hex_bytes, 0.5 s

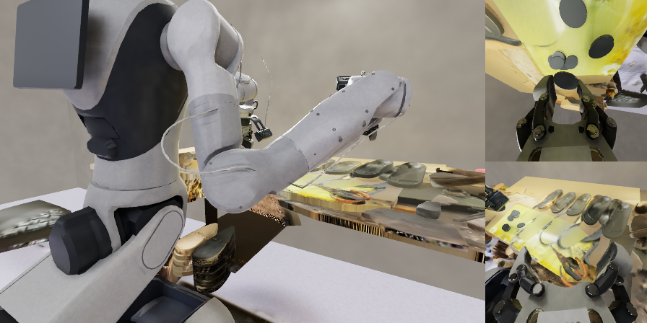R 292 42 718, 17 30 94, 98 5 -19, 126. L -2 130 1052, -2 94 33, -70 23 -68, 40. Camera 235, 0 17 99, 100 1 0

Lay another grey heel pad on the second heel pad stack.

80080080080080080000094D82289173A91B7D4C71
